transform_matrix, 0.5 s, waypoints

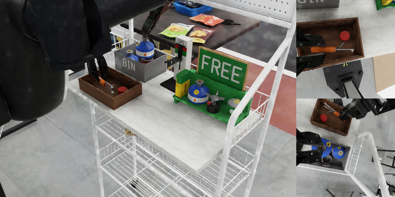R 545 71 233, -9 41 -91, 97 24 1, 9. L 350 124 103, -7 -30 -95, -98 21 0, 17. Camera -295 -693 720, 61 55 -57, 67 -75 0
right matrix: -0.224 0.970 -0.090 0.545 0.880 0.241 0.408 0.071 0.418 0.013 -0.908 0.233; gripper: 0.009
left matrix: -0.200 -0.978 -0.066 0.350 -0.931 0.210 -0.298 0.124 0.305 0.002 -0.952 0.103; gripper: 0.017

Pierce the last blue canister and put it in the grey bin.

right matrix: -0.226 0.970 -0.089 0.545 0.882 0.243 0.405 0.071 0.414 0.013 -0.910 0.233; gripper: 0.000
left matrix: -0.207 -0.977 -0.056 0.351 -0.932 0.214 -0.291 0.124 0.297 -0.008 -0.955 0.086; gripper: 0.000
